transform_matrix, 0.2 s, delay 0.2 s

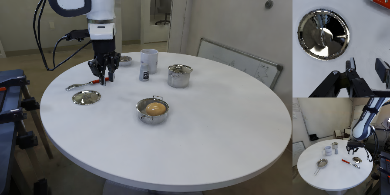R 469 30 51, 1 0 -100, 88 48 1, 39. Camera 314 -594 361, 39 77 -51, 90 -43 3
matrix: -0.483 0.876 0.008 0.469 0.876 0.483 0.003 0.030 -0.002 0.008 -1.000 0.051; gripper: 0.039

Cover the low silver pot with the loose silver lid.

matrix: -0.525 0.851 0.006 0.398 0.851 0.525 0.000 0.025 -0.003 0.005 -1.000 0.063
